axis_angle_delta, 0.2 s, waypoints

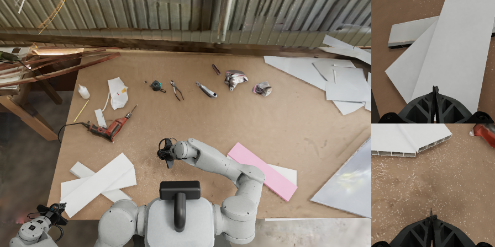R 359 120 143, 19 59 -79, 95 9 29, 0. L 118 576 125, 63 -4 -78, -45 -84 -32, 0. Camera -91 -15 1292, 49 -1 -87, -1 -100 1

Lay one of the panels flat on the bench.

right position: 1.3 6.1 -2.0; rotation: -0.25 -0.28 0.93 9.2
left position: -1.4 2.0 -1.6; rotation: 0.78 0.33 -0.53 3.7
